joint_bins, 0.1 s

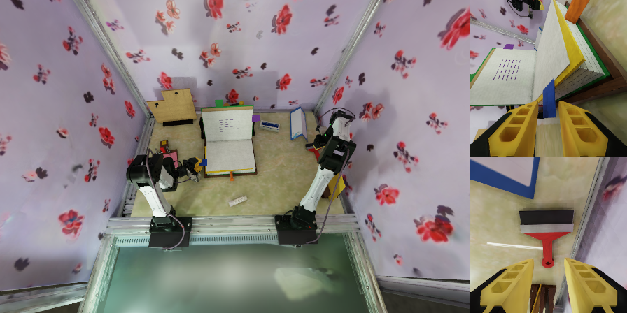R joints -27 134 118 -72 -1 -35, 410 -514 70, 3 0 -100, 14 -99 1, 42. L joints 3 109 17 68 57 93, 315 180 65, 54 -81 -23, -38 1 -93, 27. Camera -167 -2 963, 50 -1 -86, -2 -100 0

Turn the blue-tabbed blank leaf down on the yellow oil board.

128 128 128 128 128 128 116 129 125 129 125 129 129 73
